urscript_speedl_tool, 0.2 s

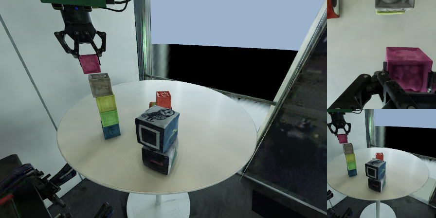R -253 85 462, 3 100 2, -89 4 -45, 50. Camera 324, 1 49 87, 100 -3 0

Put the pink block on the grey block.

speedl(in_tool([0.231, -0.058, -0.077, 0.02, -0.02, 0.01]), a=5)
rq_move(228)
